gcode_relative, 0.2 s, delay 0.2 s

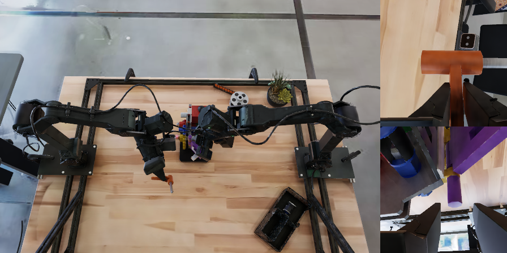R 39 4 192, 15 60 -79, -97 25 0, 23. L -100 107 174, -70 -39 -59, -59 -14 79, 8. Camera -300 14 1030, 41 1 -91, 1 -100 0

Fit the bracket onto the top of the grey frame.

T1 G91 G1 X0.0 Y0.0 Z0.0 A0.0 B0.0 C0.0 S24.3
T2 G91 G1 X2.7 Y-4.6 Z2.1 A0.7 B1.5 C0.8 S0.0
